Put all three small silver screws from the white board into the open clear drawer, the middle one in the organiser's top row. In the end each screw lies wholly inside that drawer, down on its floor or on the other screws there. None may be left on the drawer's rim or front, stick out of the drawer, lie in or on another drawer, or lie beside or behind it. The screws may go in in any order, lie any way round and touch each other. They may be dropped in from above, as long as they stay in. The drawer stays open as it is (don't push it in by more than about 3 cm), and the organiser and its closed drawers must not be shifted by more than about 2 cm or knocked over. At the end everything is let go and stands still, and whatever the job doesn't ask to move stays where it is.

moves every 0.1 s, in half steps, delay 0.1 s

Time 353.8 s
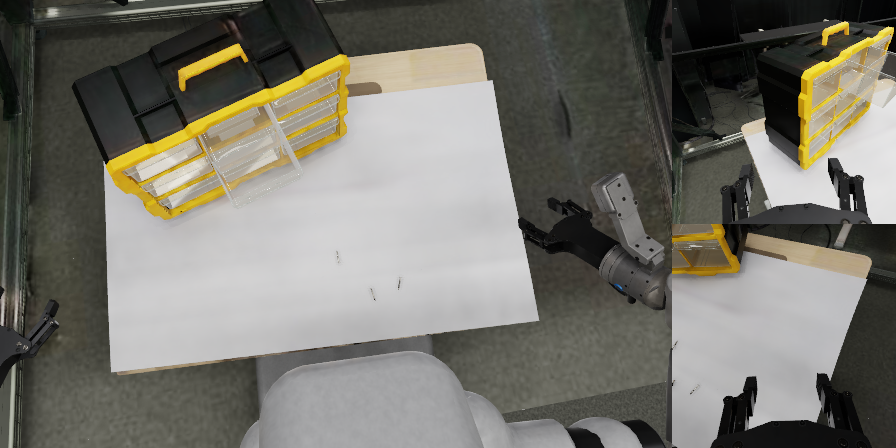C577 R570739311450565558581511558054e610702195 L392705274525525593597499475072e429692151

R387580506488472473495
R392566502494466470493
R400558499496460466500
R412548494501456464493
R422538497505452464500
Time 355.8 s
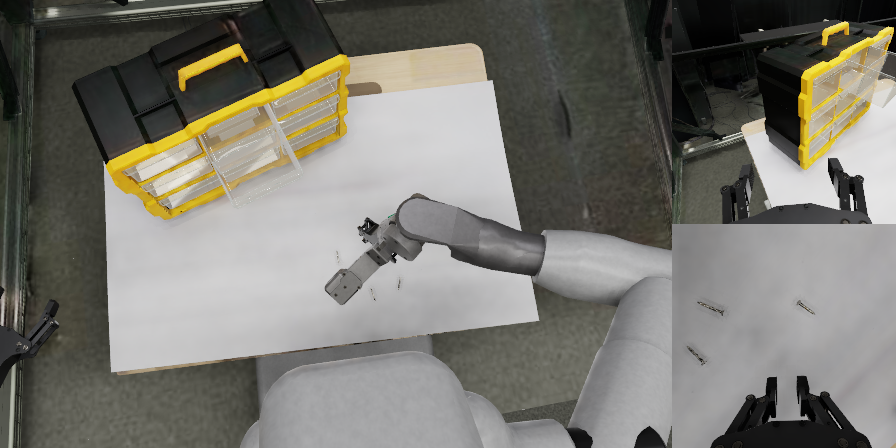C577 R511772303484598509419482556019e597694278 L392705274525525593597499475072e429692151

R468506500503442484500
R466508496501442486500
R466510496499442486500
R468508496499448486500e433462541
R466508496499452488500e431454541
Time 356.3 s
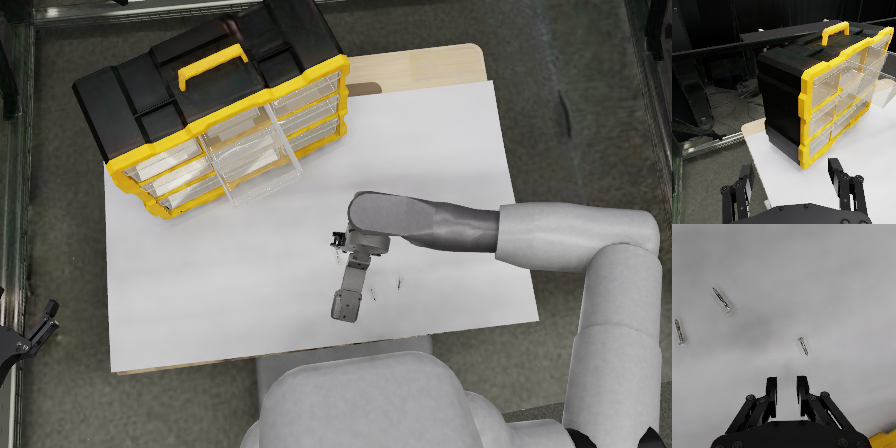C577 R502774301493600502401493508019e583688288 L392705274525525593597499475072e429692151

R472504502501460490500
R476504500499468492500
R482504499498480494500
R488502499498488496500e465464516
R496502500498494498500e479466515
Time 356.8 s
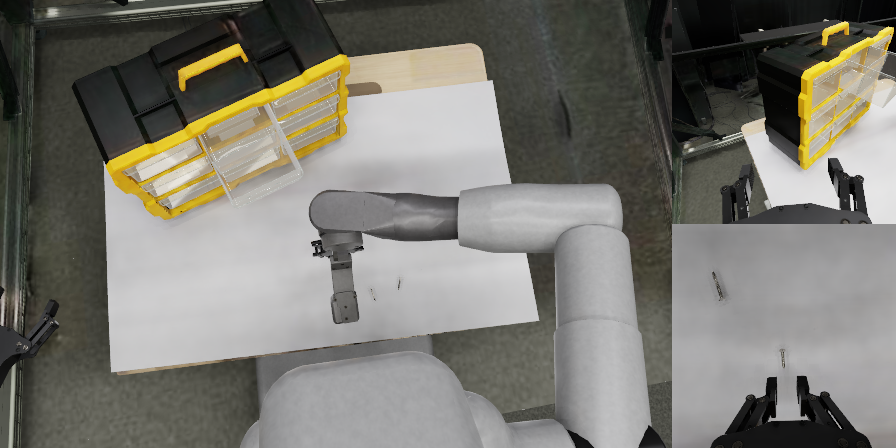C577 R496776299499600499401498483019e572682294 L392705274525525593597499475072e429692151

R503498510
hold
hold
hold
R502508500
R502516500
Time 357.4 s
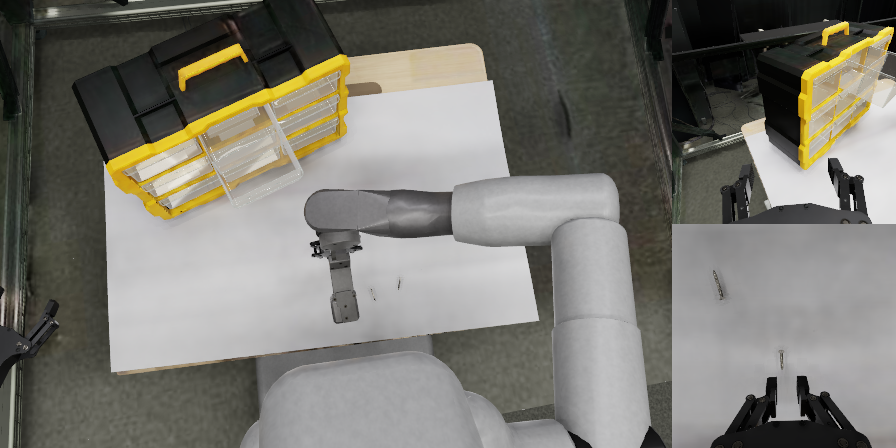C577 R496776301499600500402499482019e569679295 L392705274525525593597499475072e429692151

R504524496
R504528494e488490503
R504528494e484488505
R506524502
R504520502
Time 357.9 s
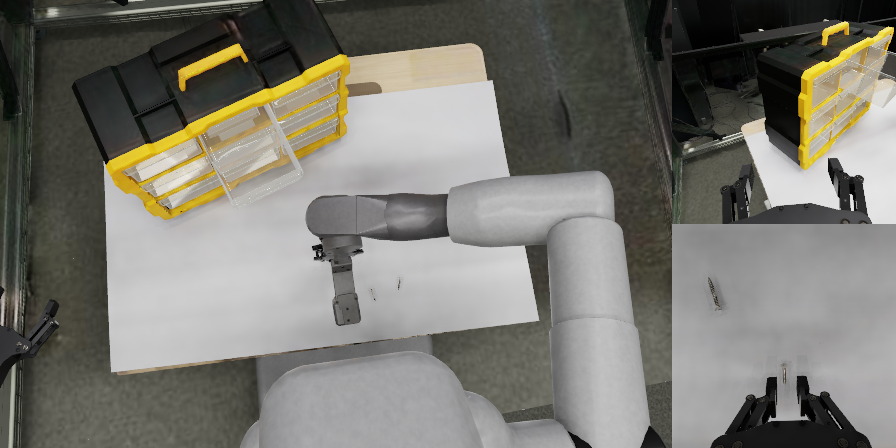C577 R497782300499600500402499482019e568679295 L392705274525525593597499475072e429692151

R502516498
R500512498
R498510496e488492503
R500510498500500500491e488490503
R500508500502500498491
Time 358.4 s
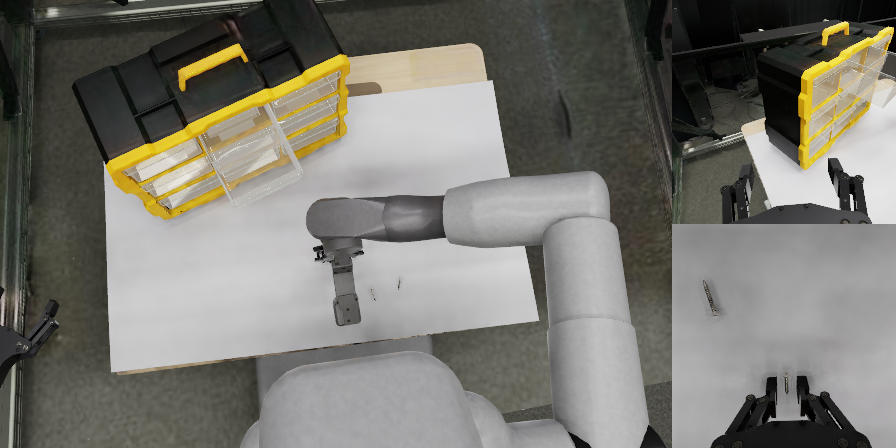C577 R497784300500600500402500482013e567679295 L392705274525525593597499475072e429692151

R500510500500500500485
R498510498500500500490
R502508498
R502506498
R504498496
R504490496
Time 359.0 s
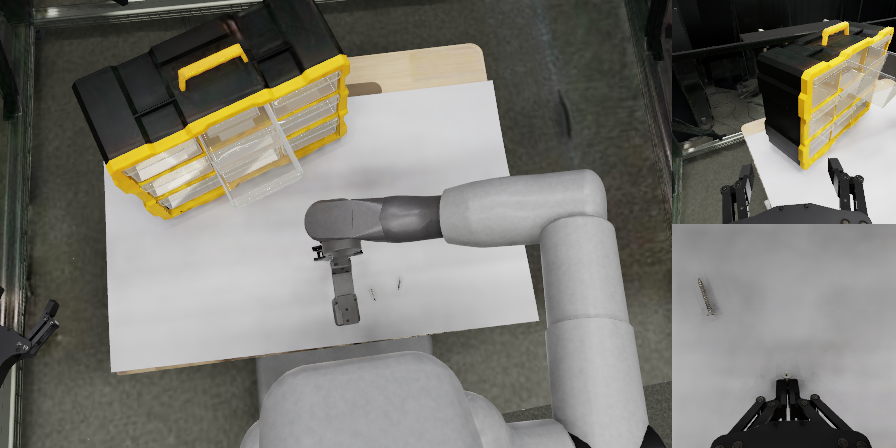C577 R497785300499600501402500482002e566678296 L392705274525525593597499475072e429692151

R502472498
R500456504
R498448504
R500446504
R500458504e501460508
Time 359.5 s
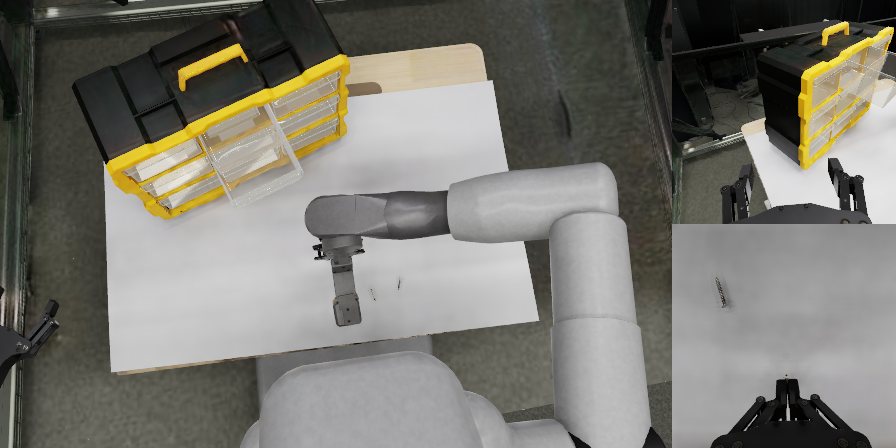C577 R497774300500600500402500482002e568673297 L392705274525525593597499475072e429692151

R500470504e497462508
R500486504
R498496500
hold
hold
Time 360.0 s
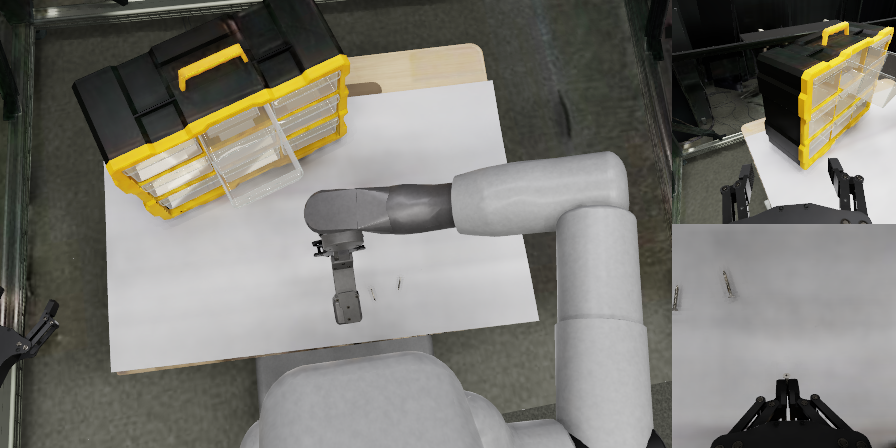C577 R497772300500600501402500482002e569668297 L392705274525525593597499475072e429692151

hold
R500486498
R502472498
R506440500494512504499
R508416501487522507499
R509400509483534513499e557446494
R511398511479542515499e563446488
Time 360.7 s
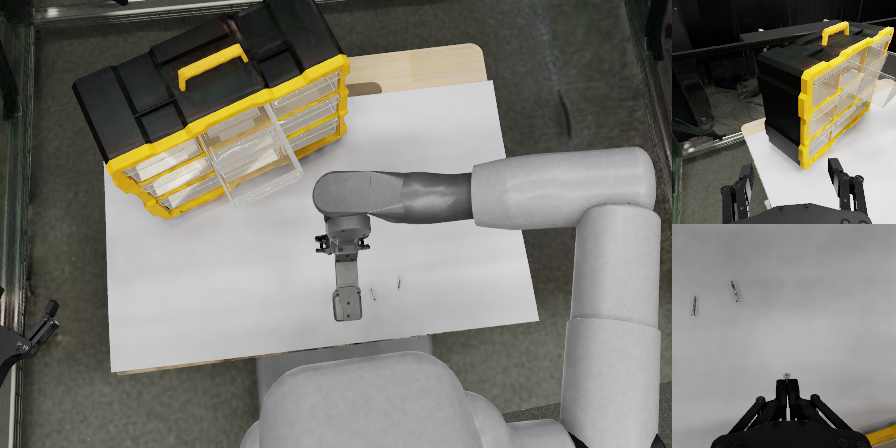C577 R499756298495599490400494497002e576662297 L392705274525525593597499475072e429692151

R510402523479546515499
R508410523477546514499
R506416525475546514499
R504418530475548514499
R499422536477548516499e541474481
